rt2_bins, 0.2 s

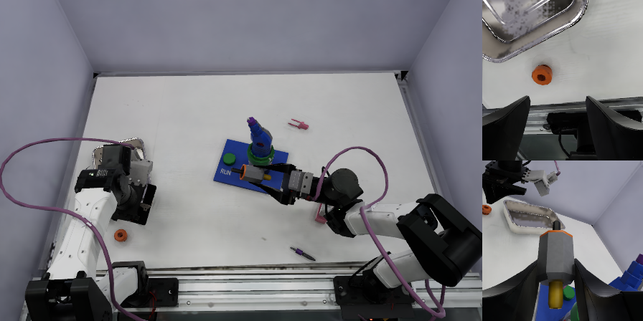R 233 -1 216, 18 97 17, 84 -24 49, 38. L 171 331 103, 22 6 -97, -20 -97 -10, 65. Camera -155 47 969, 50 -1 -87, -1 -100 1

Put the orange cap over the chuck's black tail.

0 128 128 128 128 128 128 255 126 135 124 125 136 156 61
